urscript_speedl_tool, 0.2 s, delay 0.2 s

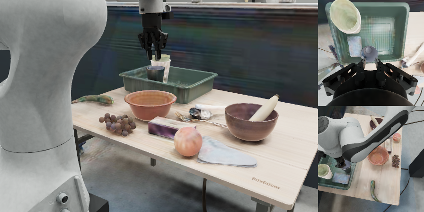R -20 202 1108, 5 100 -5, 78 -7 -62, 32. Camera 363, 0 35 94, 100 0 0

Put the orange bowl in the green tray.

speedl(in_tool([-0.072, 0.104, 0.014, 0.20, -0.02, -0.05]), a=5)
rq_move(159)
